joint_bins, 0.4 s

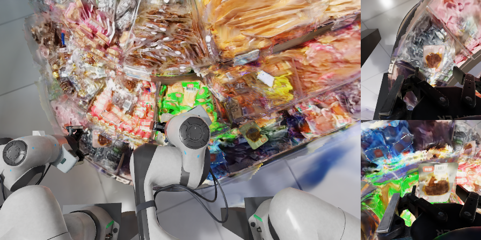R joints -31 -75 97 -151 100 123 6, 308 31 961, 27 17 -95, 18 96 23, 88. L joints -67 -63 133 -156 120 152 48, 302 366 814, 25 -23 -94, 97 0 26, 78. Camera 78 9 1852, 28 -1 -96, -4 -100 0

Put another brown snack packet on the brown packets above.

128 128 128 128 128 128 128 255 128 128 128 128 128 128 128 227
